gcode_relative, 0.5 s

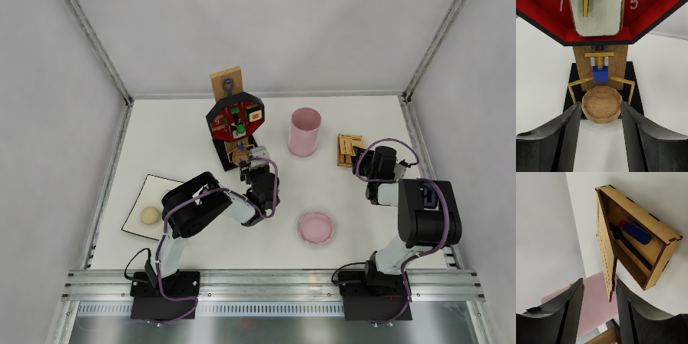R 410 -305 82, 86 -11 -49, -49 7 -87, 31. L 367 63 126, 93 37 -1, 37 -93 -2, 40. Camera -160 2 970, 49 3 -87, 0 -100 -3

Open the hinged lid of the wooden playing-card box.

T1 G91 G1 X29.5 Y-2.9 Z23.6 A0.1 B1.4 C0.1 S30.3
T2 G91 G1 X0.0 Y0.0 Z0.0 A0.0 B0.0 C0.0 S39.9
